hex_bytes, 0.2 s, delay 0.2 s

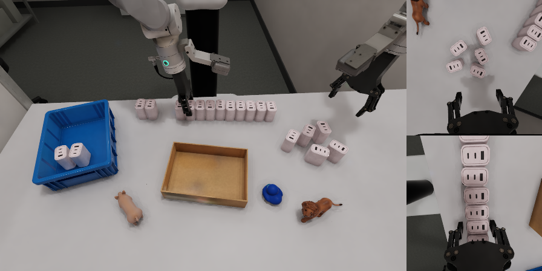R -50 463 475, 17 99 0, -3 0 -100, 57. L 353 377 389, -14 99 -9, -51 0 86, 72. Camera 510, -1 79 61, 100 2 0

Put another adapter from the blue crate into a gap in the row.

6D98EF6A77E780D7B8335800800800800800800000
